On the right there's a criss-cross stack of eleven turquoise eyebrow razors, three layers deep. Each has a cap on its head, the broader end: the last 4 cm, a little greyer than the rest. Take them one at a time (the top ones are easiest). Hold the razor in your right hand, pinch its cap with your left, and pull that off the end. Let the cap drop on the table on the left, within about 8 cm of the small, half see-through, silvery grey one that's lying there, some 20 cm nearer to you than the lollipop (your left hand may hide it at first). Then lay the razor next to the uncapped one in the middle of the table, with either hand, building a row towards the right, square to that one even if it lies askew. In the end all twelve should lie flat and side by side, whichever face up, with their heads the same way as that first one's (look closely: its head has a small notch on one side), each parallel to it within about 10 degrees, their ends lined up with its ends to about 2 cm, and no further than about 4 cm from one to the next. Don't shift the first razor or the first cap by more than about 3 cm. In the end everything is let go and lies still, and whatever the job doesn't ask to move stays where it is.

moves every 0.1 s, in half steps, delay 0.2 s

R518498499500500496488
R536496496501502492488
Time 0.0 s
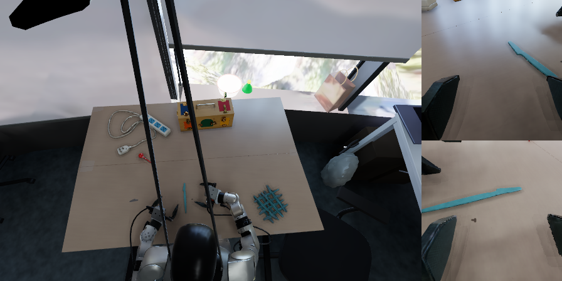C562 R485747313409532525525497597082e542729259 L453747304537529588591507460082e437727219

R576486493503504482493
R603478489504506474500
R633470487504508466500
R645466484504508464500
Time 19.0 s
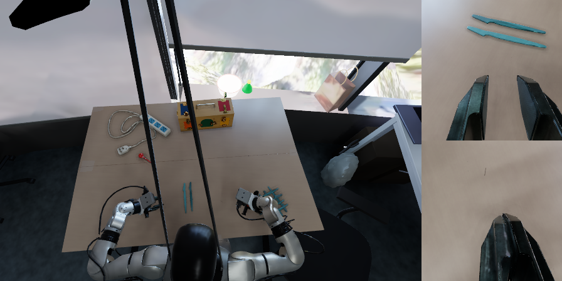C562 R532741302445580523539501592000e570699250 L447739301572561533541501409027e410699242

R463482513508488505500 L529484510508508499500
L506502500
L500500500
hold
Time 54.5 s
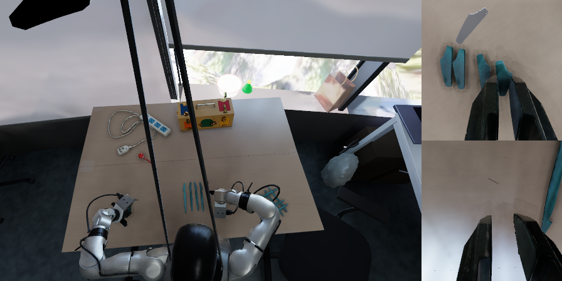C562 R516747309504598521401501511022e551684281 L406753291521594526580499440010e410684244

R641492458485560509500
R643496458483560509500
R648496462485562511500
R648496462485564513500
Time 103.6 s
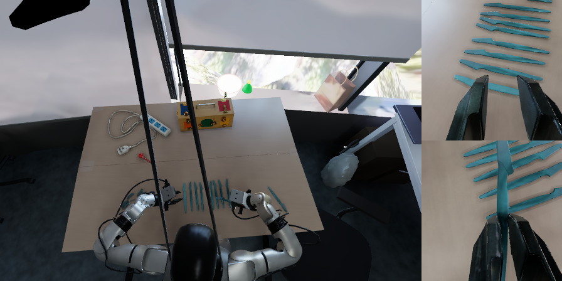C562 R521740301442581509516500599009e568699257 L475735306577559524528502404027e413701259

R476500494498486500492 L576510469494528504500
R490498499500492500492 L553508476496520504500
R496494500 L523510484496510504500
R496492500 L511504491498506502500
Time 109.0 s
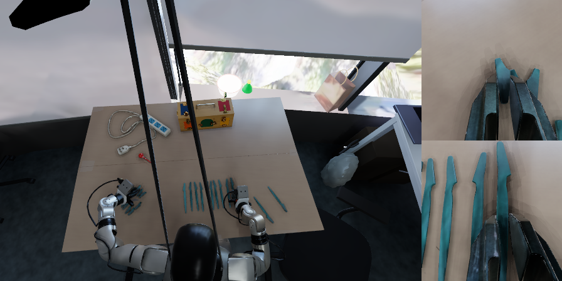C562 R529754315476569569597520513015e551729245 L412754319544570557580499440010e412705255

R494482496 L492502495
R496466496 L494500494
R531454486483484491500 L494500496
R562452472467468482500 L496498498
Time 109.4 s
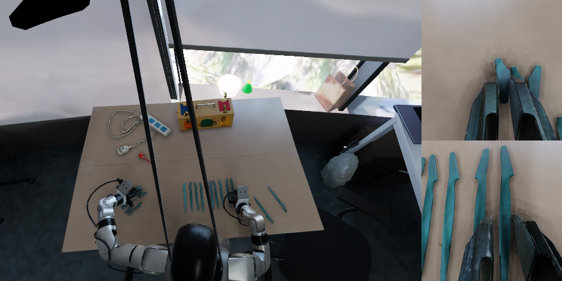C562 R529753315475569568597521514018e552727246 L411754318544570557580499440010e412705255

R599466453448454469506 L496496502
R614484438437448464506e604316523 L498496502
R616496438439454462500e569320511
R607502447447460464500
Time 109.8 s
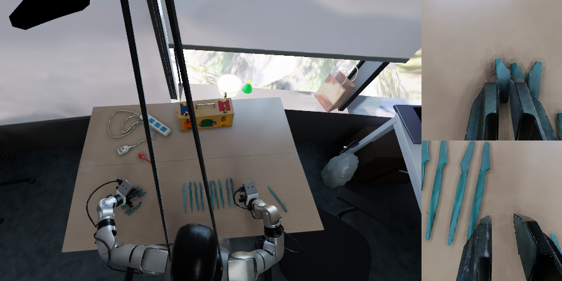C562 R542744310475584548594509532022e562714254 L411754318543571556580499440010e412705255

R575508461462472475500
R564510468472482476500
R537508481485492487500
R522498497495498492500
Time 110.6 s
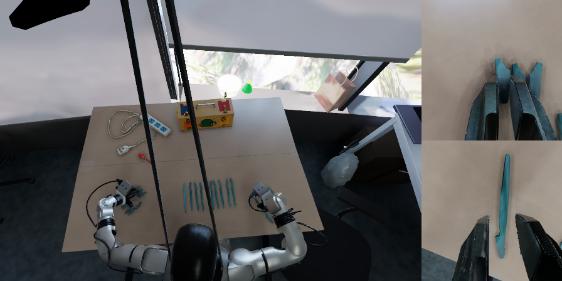C562 R561744299490599511583503555023e570689257 L411754318543570557580499440010e412705255

R505492508
R504496504
hold
hold
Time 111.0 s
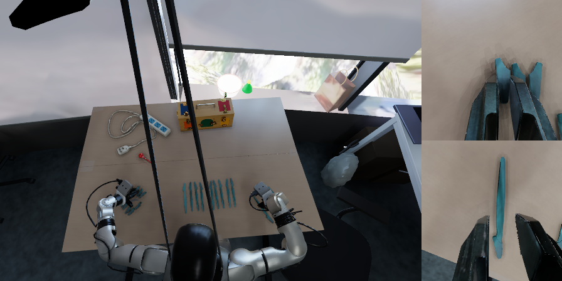C562 R561743301490599513584502554023e570689257 L411754318543570557580499440010e412705255

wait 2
R500518500 L500500500500500500519
R500534500 L500500500500500500519
R498554502 L500500500500500500514
R496562504
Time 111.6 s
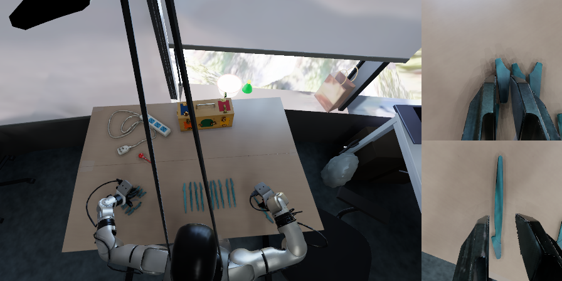C562 R562745300490599513584501554023e570689256 L411754318543570557580499440019e412705255

R498552504
R502538506
R502520504
R500512502
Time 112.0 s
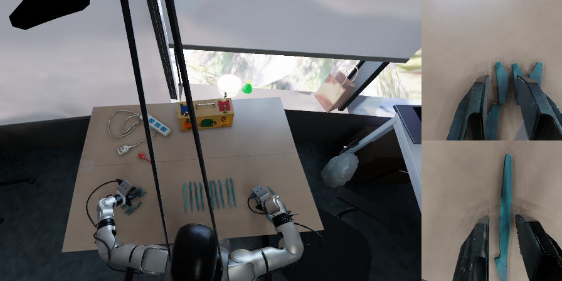C562 R561754300489599513584503554023e569695257 L411754318543570557580499440027e412705255

R498508498498500498476
R498508498498500498476
R494508494496498502489
R491508493496498502492
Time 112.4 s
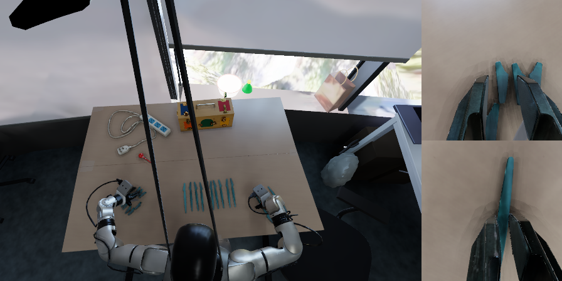C562 R563755302492598515585499553009e569696257 L411754318543570557580499440027e412705255

R491508493496498502492
R494508494496498502492
R494490494 L504484500
R494474494 L506468500502502500500
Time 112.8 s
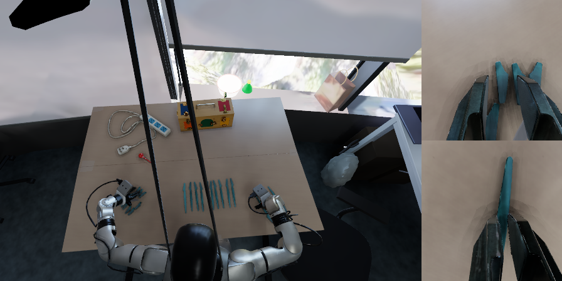C562 R563755302492599515585499553009e569695257 L411754318543570557580499440027e412704255

R468444496513488509492 L550456493510516493500
R448416502529478518492 L591452488519530487500
R406410506547462537492 L637456481529544478500
R377410514559450548492 L659454483534552474500
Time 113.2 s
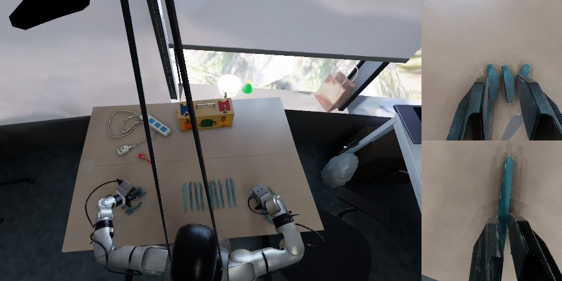C562 R560751300487598515583502556009e570692255 L414750315547570554577498436027e411702252

R359412522564446560492 L667456481536554469500
R353408526565444566492 L667464475532554468500
R357406526561444572492 L664472467526556468500
R363410517555444572492 L664478463522558468500
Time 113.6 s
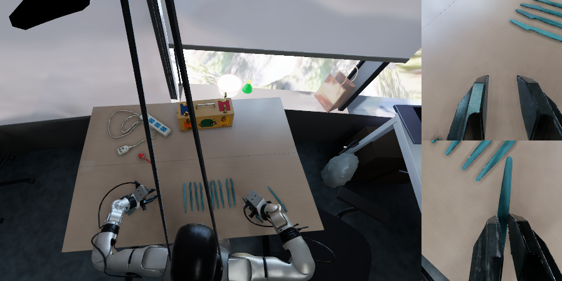C562 R542739298455583533565506576009e571686244 L441743312572551547555501416027e411703249

R370418511543446573492 L664480459518558469500
R380430504533448570492 L663484457514558467500
R392444497522452565492 L651486458510554469500
R403454495514458559492 L639490458506552472500
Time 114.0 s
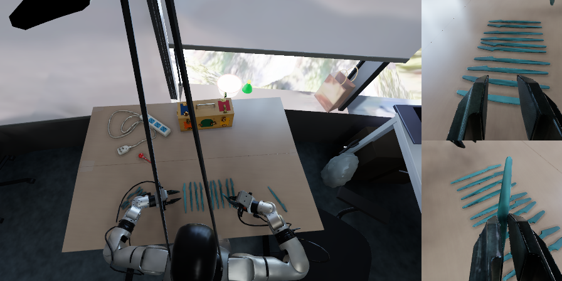C562 R516724302413540531534502594009e571697245 L470738308593528526525506403027e415713254

R431466495507468544492 L600496469503538482500
R454476497504478530492 L570498475501528488500
R480488497503490514492 L537500483502514494500e527522510
R490492499502496506492 L521498489502508496500e518516503
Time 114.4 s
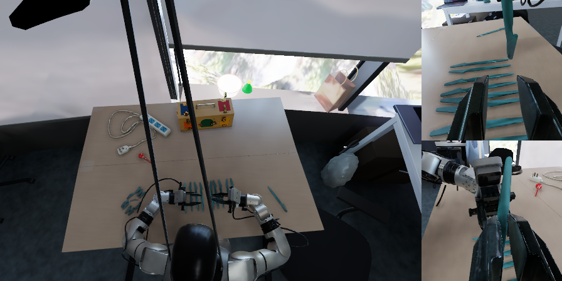C562 R500716301401505510510502599009e564712255 L492735303599512501500508400027e425723263

R498494498 L510496495
R498494498 L508494497
R498494498 L508494495
R498494498 L508494495
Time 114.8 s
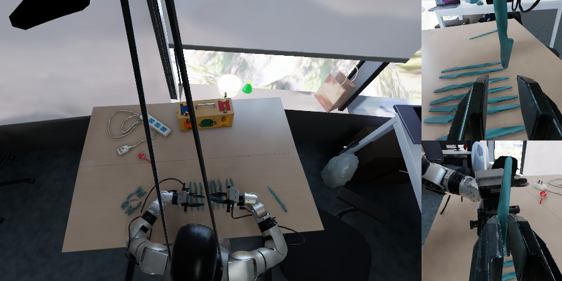C562 R499715301400501507508502600009e562714256 L494736302599511497496507400027e427725263

R498494498 L506494498
R498494498 L504494498
R498496498 L504496498
hold
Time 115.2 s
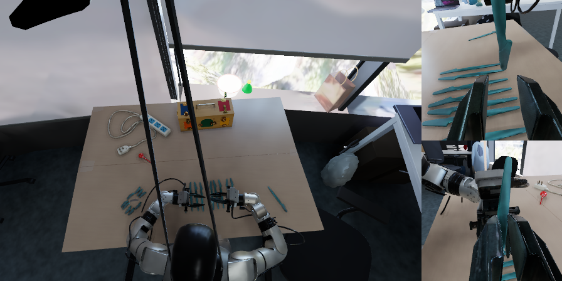C562 R498715301400501507507501600009e562714256 L495735301599510496495508400027e428725263

hold
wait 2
L512500499498500500500
L522502497496502500500
L536506494494502500500
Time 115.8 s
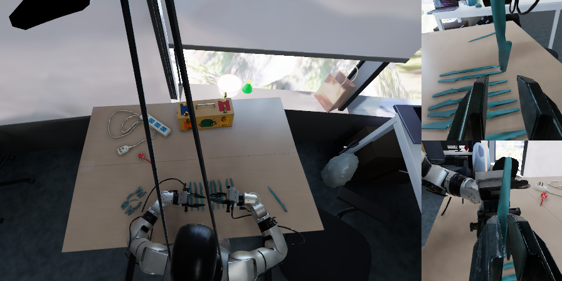C562 R498715301400500507507501600009e562714256 L495735301599509496495509401027e428725264

L541510491492502501500
L538510491494500502500
L532510494
L522508497
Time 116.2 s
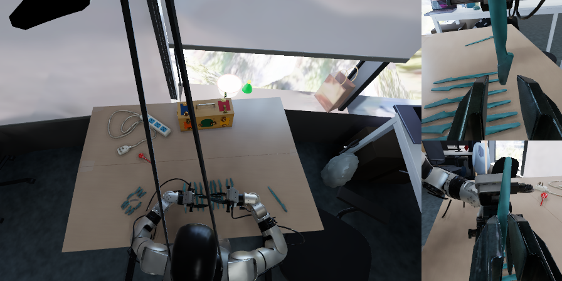C562 R498715301400500507507501600009e562714256 L501735300600508494494506400027e430727265

L518506497
L510506497498502502473
L506506498498502500473
L502506498498500500487
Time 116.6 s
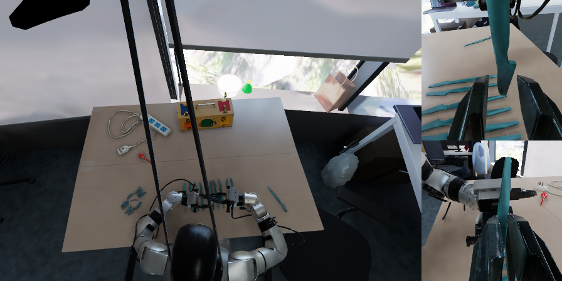C562 R498715301400500507507501600009e562714256 L505735300599509495494506400020e432728266

L502506498498500500491
L502506498498500502491
L502506498498500502491
R500496500 L502508496
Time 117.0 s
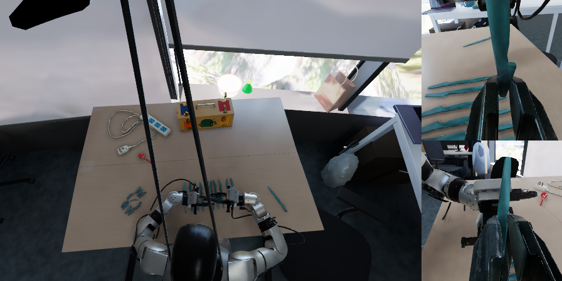C562 R498715301400501507507501600009e562714256 L505735300599509494494506400010e433728266

R498492500 L502512496
R496484500 L504520496
R494474502 L506528498
R492464501 L506538498
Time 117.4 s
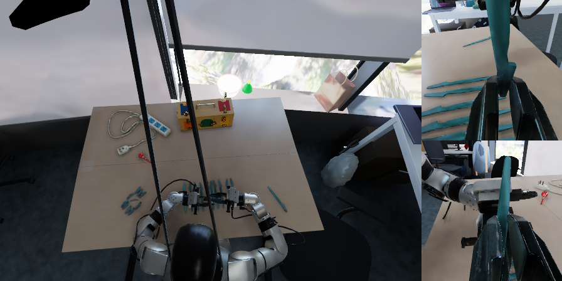C562 R498715301400502507507502600009e563713256 L506736300600508495494506400010e433728266

R492468501 L508532497
R502486504503498490492 L488518499
R510502505509494479492 L470506500
R525522508521488456492 L434498505501490510491
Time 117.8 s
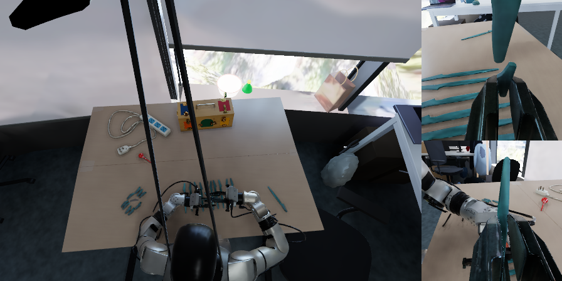C562 R497710301400501505505500600009e563711258 L507741299599509495494505400010e434729265

R537538512530484440492 L407492514499478518491
R551554515541482423492 L383492516496466534491
R559564516546480415492 L373492521495456542491
R567570517554474412492 L365494523491450549491
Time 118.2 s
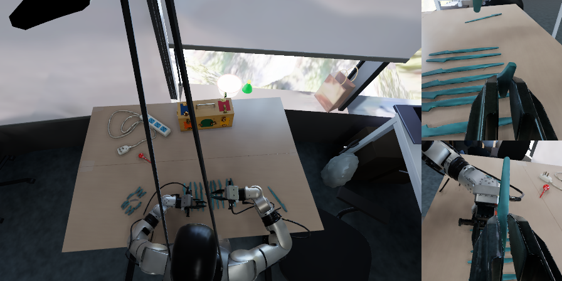C562 R502713302405532499492482598009e565704262 L491744300597523504504503400010e424723259

R573572519558472414492 L367492525489448549491
R580578523557462420492 L368494529485448549491e459410461
R584578522555452422492 L366494531483448547491e474416472
R582574522547436431492 L360496534479446548491
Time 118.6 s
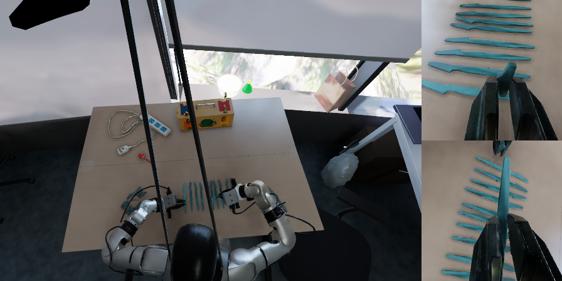C562 R512723304429571501464463586009e565698264 L469746302582552525530500404010e413709251

R584572520538426433492 L356496534475446548491
R577566519528418436492e473488544 L356496534469446544491
R575564517522414436492e469482546 L352500534465446543491
R571568509518414439492 L362510528464450537491
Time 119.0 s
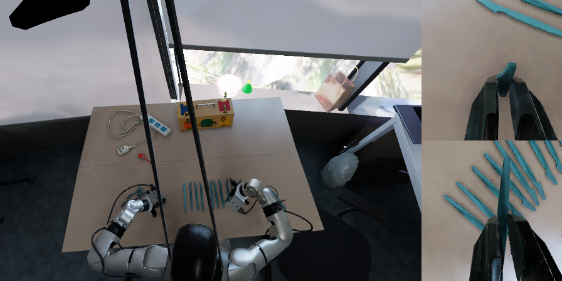C562 R524735308462592503421466551009e563698268 L444748305552578535557499418010e410695249

R567574505518416445492 L372530511462452531491
R553568506517440461492 L407544494469468522491
R539562509514464473492 L439550486479480515491
R525546510509486485492 L465530488491490511491
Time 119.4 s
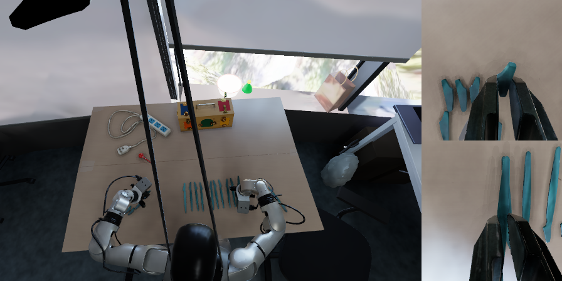C562 R534747310492600504400492499009e558698275 L425748311528591531576499435010e410692256

R515532511505496492492e496506500 L478508500498494506491
R513518507e502494502 L482496505502496504491
R512512501 L484494505
R510506499500502496514 L486492507
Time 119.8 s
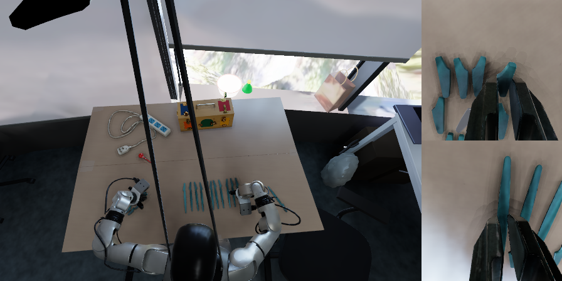C562 R536754311497600508401499486009e556702275 L421754309523594524579496439010e411695257

R510502499500502498510 L488494505
R508500501500502498507 L488492507
R508500501 L492494505
R504488502 L494494504
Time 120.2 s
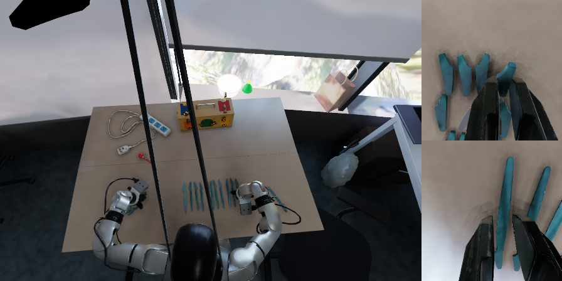C562 R537755311499600508401500486018e556702275 L420754309522594525580497440010e411695257

R504474502 L498496502
R525460514491496489500
R546454527485490479500
R598466523486480477506e476428532
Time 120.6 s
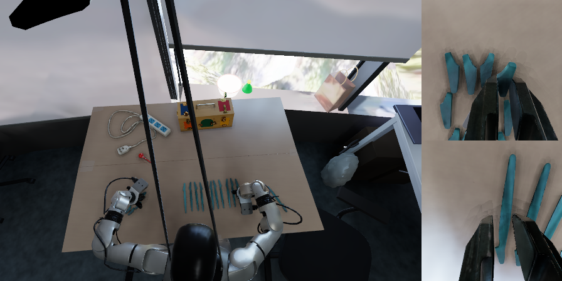C562 R538752312500600508401501486018e556699275 L419754310521594526580498440010e411695257

R643484506491474481506
R682490492503466488500
R685486485510454501500
R667490473511450509500
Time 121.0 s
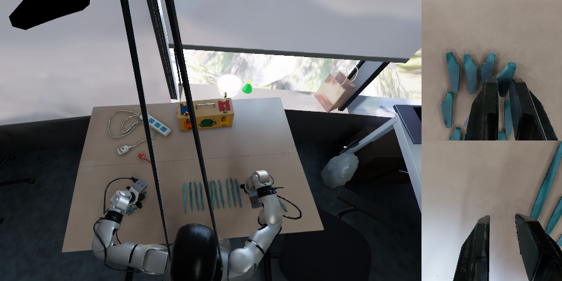C562 R551746316505600505403507477023e554689279 L419754310521594526580498440010e411695257

R631506459503454516500
R596506467503470512500
R577494483506480506500
R545494491502490500500
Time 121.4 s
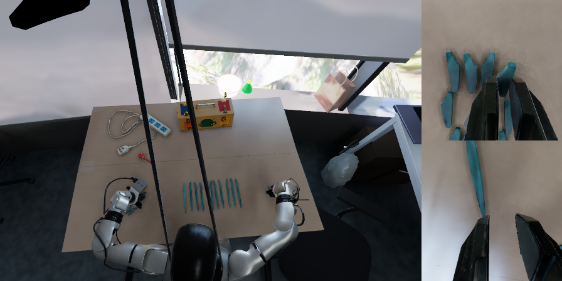C562 R576744313494599513411500455023e561679271 L419754310521594526580498440010e411695257

R532494496
R518496499
R518498497
R518498495500502494500
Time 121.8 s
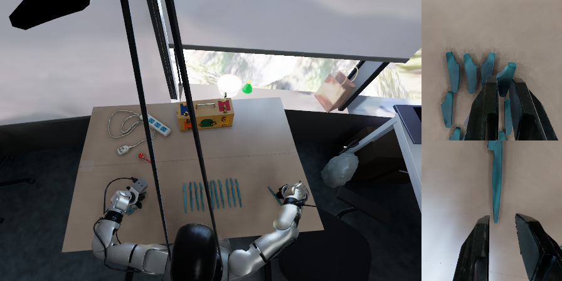C562 R581743312489598514414498449023e562681270 L419754310521594526580498440010e411695257

R518498495500502494500
R512500497
R508500499
R506500500
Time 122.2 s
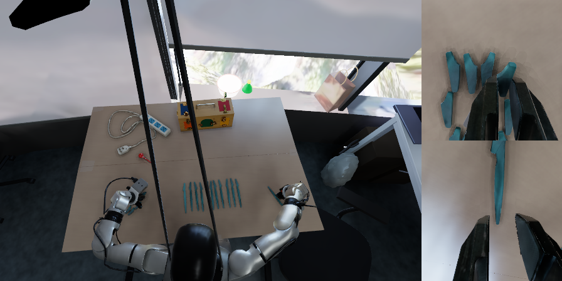C562 R582743311490599514414499449023e562681270 L419754310521594526580498440010e411695257

hold
hold
hold
hold
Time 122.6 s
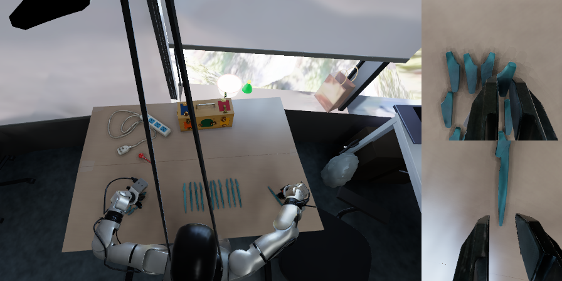C562 R584743311492599514414500449023e562681270 L419754310521594526580498440010e411695257

R496512500 L500500500500500500519
R494526500 L500500500500500500519
R492544503 L500500500500500500514
R488554507502498502500
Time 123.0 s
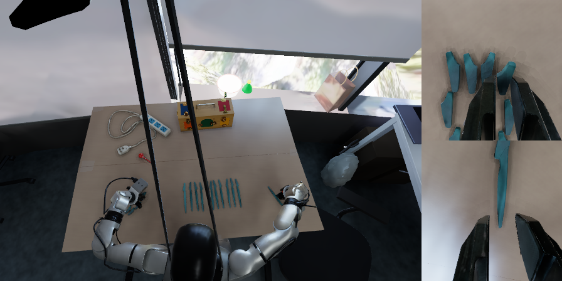C562 R584745310493599513414500449023e562683271 L419754310521594526580498440026e411695257

R495546510
R499532510
R501518510
R502512506e491510511
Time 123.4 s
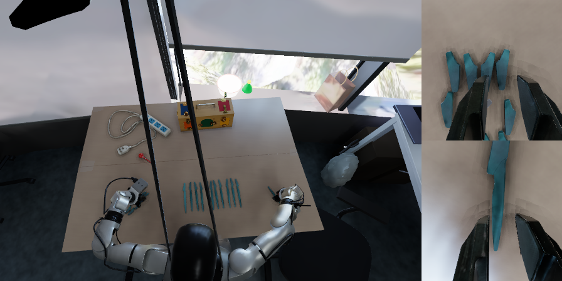C562 R582754310492599511415499448023e561688272 L419754310521594526580498440027e411695257

R502508504e491504511
R500508500
R500508498500500500476
R498508498498500500476
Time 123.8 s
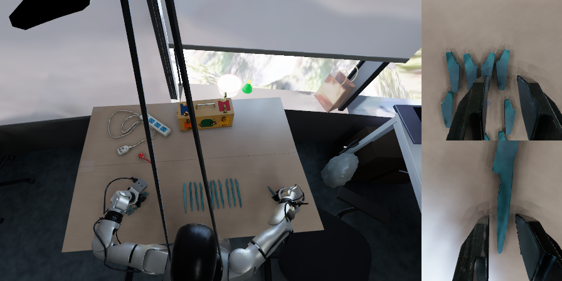C562 R582755312491599514414500448024e560689274 L419754310521594526580498440027e411695257

R500508498498500498489
R502508494498500498491
R502510494498500500491
R500508494498500500491
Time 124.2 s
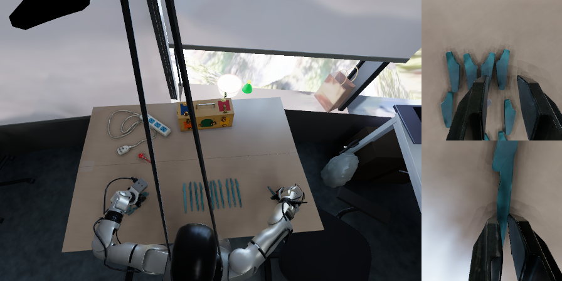C562 R582755312491599514415500448009e560689274 L419754310521594526580498440027e411695257

R502492494 L500488500
R500476494 L500476500
R473456490494526498492 L528464496506512494500
R449444485490550495491 L556458492511522487500
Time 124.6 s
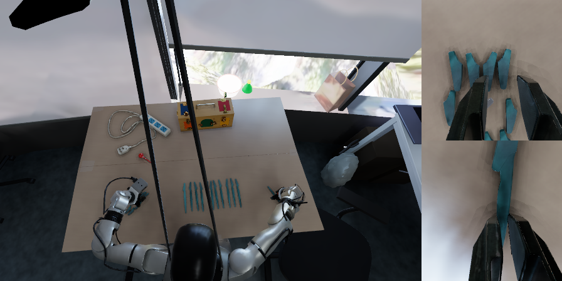C562 R582755312490598515415499448009e560688274 L419752310520594526580499440027e411694257

R414462470480578497491 L594460492519536479500
R393486459474594500491 L620460498526546470500
R381494460472604506492 L638462497528552464500
R367490465475602512492 L640460496527554462500
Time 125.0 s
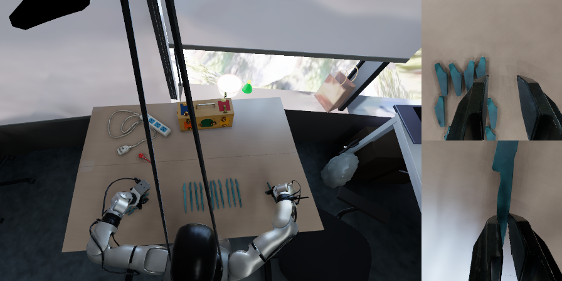C562 R574745312501599514403504478009e560676272 L427747307530591527571497430027e410689254

R360484474479602517492 L638464491523554460500
R362484475481606517492 L633472483517554461500
R370488473481608517492 L629482475509554461500
R376492470479608519492 L628484473505554462500
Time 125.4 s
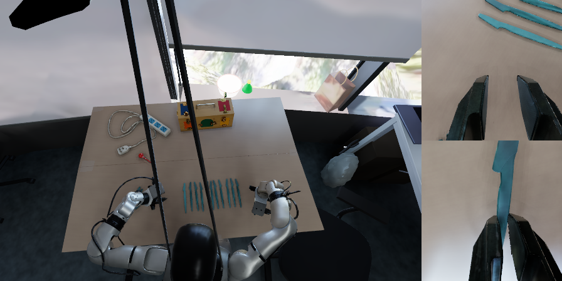C562 R554743307503600501408502538009e558673273 L451739308559576528545498411027e411692255

R380492470483608519492e488492507 L624488471502554464500
R380490472485608519492e485494513 L622488472500552464500
R386486476491598519492 L607490477498546468500
R396486479493588517492 L593492478496540472500
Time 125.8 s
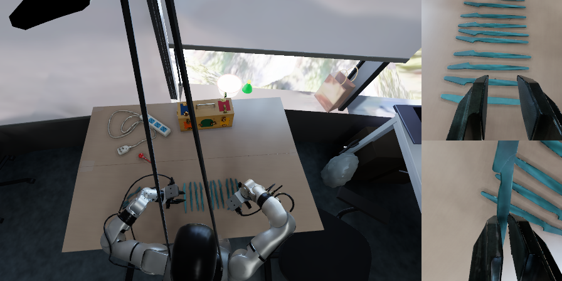C562 R534742304492600494450501586009e555670274 L475734305582556509513497401027e414705262

R425486483497564514492 L565496484495530482500
R445488486497546510492 L547498487495522488500
R467490492498522506492 L525500490498512494500
R478492494500508504492 L515500491498508496500
